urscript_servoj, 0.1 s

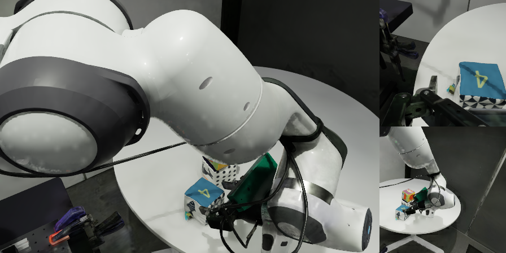R joints -32 44 5 -100 35 94 27, 486 -68 132, -27 83 -49, 95 32 2, 88. Camera 192 -423 747, 41 64 -65, 84 -54 0
servoj([-0.5530, 0.7737, 0.0875, -1.7412, 0.6118, 1.6493, 0.4673])
rq_move(0)

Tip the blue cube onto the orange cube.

servoj([-0.5689, 0.8549, 0.0973, -1.6611, 0.6470, 1.6036, 0.5112])
rq_move(1)
